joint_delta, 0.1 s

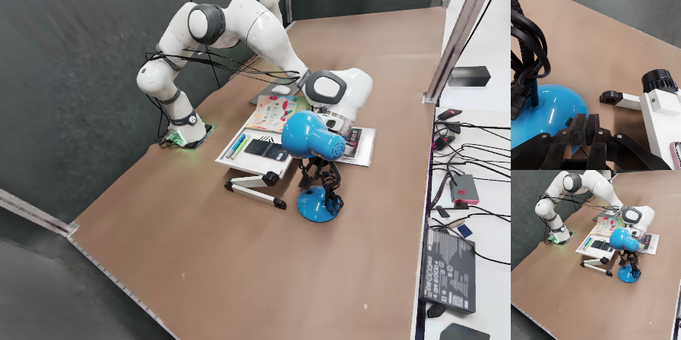R joints 24 57 -30 -77 -18 109 92, 659 -147 64, -25 -67 -70, -93 -3 36, 0. Camera 826 -547 642, -46 51 -73, 86 47 -21

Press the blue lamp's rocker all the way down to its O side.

R500510500506500503504500
